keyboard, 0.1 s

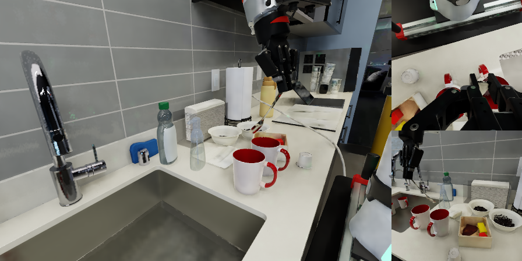R 215 62 470, 22 94 -27, -83 3 -55, 20. Camera 519, -1 33 94, 100 4 0

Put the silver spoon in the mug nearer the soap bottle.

> a7 r2 s13 k2 l1 x20
